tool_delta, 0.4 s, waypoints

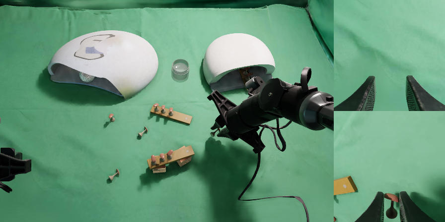R 122 642 325, -36 91 20, 65 40 -65, 15. L -298 527 206, 0 86 50, 100 0 0, 30. Camera 681, 0 86 50, 100 0 0

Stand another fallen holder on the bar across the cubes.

R462487488525538463496 L500500500500500500499
